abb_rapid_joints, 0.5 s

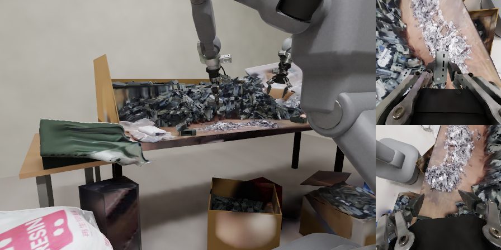R joints -109 -55 47 84 57 20 -53, 500 -236 164, -4 34 -94, 92 38 10, 88. L joints 116 54 -65 -100 -33 -2 30, 530 131 142, 27 -34 -90, -75 51 -41, 29. Camera -499 775 262, 89 -41 -20, -42 -91 0
T_ROB_R: MoveAbsJ [-109.3,-54.7,46.8,84.0,56.7,19.8,-53.2], vmax, fine, tool0;
T_ROB_R: g_MoveTo 87.8;
T_ROB_L: MoveAbsJ [116.4,54.3,-65.1,-100.5,-32.9,-1.9,29.9], vmax, fine, tool0;
T_ROB_L: g_MoveTo 28.8;

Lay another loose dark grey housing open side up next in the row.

T_ROB_R: MoveAbsJ [-115.6,-58.1,59.3,80.6,59.1,29.9,-51.6], vmax, fine, tool0;
T_ROB_R: g_MoveTo 88.2;
T_ROB_L: MoveAbsJ [122.9,53.4,-67.1,-111.3,-4.6,0.0,2.4], vmax, fine, tool0;
T_ROB_L: g_MoveTo 0.0;
